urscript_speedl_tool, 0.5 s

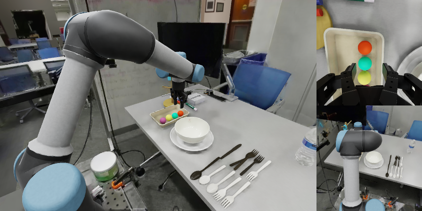R 98 470 842, 0 100 0, 54 0 -84, 50. Camera 575, -3 49 87, 100 5 0

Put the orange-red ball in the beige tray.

speedl(in_tool([-0.140, 0.076, -0.092, 0.00, 0.00, 0.00]), a=5)
rq_move(105)
